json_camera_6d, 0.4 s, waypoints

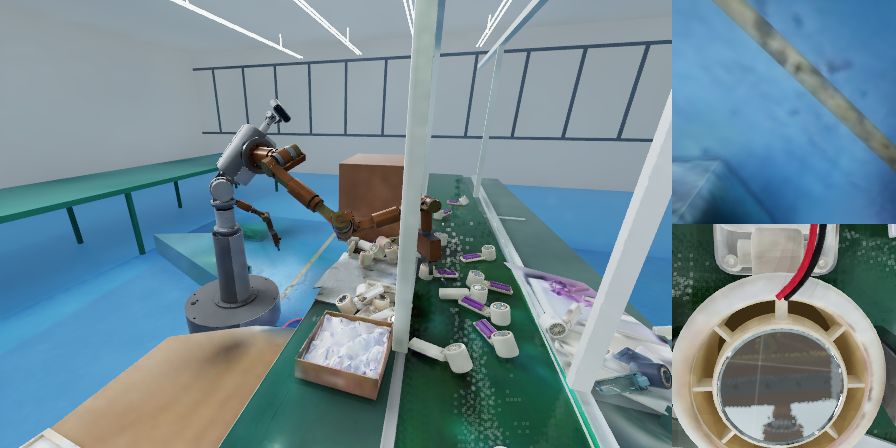R 377 183 1192, 11 95 28, 12 27 -96, 56. L -464 182 2285, 20 89 42, 44 30 -85, 84. Base. Head -52 62. Camera 614, 0 -94 -34
{"right": {"position": [0.377, 0.183, 1.192], "rotation": [0.987, -0.139, 0.082, 0.117, 0.270, -0.956], "gripper": 0.056}, "left": {"position": [-0.464, 0.182, 2.285], "rotation": [0.877, -0.353, 0.325, 0.436, 0.304, -0.847], "gripper": 0.084}, "base": [0.000, 0.000, 0.000], "head": [-0.908, 1.083]}

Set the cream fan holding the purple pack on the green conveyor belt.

{"right": {"position": [0.377, 0.186, 1.194], "rotation": [0.987, -0.140, 0.081, 0.117, 0.272, -0.955], "gripper": 0.016}, "left": {"position": [-0.464, 0.182, 2.285], "rotation": [0.877, -0.354, 0.324, 0.436, 0.304, -0.847], "gripper": 0.084}, "base": [0.000, 0.000, 0.000], "head": [-0.908, 1.083]}
